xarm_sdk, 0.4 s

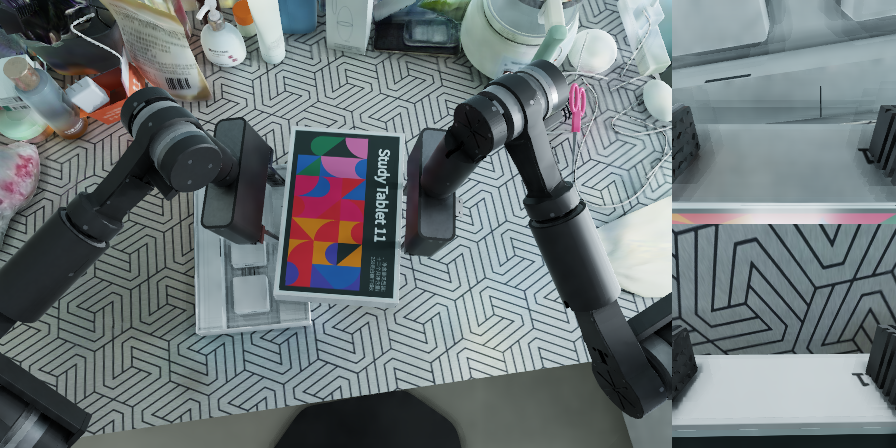R 481 -104 78, 1 11 -99, -97 24 2, 80. L 531 90 79, -7 -32 -94, 97 -24 1, 80. Camera 248 46 840, 31 -5 -95, -17 -99 0
right.set_servo_cartesian([480.8, -103.8, 78.1, 179.1, 6.4, -104.1])
right.set_gripper_position(850)
left.set_servo_cartesian([530.8, 89.7, 79.1, 179.6, 19.4, 76.0])
left.set_gripper_position(850)

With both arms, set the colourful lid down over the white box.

right.set_servo_cartesian([482.7, -78.8, 79.3, 179.4, 6.0, -102.3])
left.set_servo_cartesian([526.1, 112.2, 79.6, 179.7, 20.0, 78.3])
